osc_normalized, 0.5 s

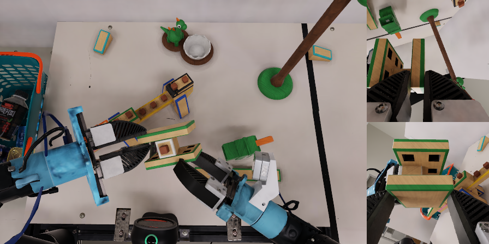R 180 -27 213, 56 83 5, 44 -24 -86, 63. L 215 57 237, 39 -84 -38, 89 25 37, 15. Camera 117 -22 690, 28 1 -96, 1 -100 0

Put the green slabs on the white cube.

[0.009, -0.004, -0.006, -0.002, 0.006, -0.010, 0.52, -0.066, 0.141, 0.060, 0.006, -0.005, 0.016, 0.35]
